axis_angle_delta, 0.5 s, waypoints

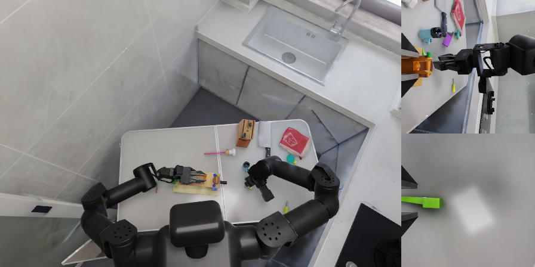R 255 -313 61, -1 -1 -100, -41 91 -1, 30. L 281 -45 183, -15 -95 -25, -99 16 0, 20. Camera 76 -20 1373, 35 -2 -93, -8 -100 0

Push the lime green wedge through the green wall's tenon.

right position: -0.6 0.1 -4.1; rotation: -0.18 0.14 -0.97 3.3; gripper: 2.7
left position: 0.1 1.3 0.1; rotation: 0.09 0.99 0.06 0.4; gripper: 2.7
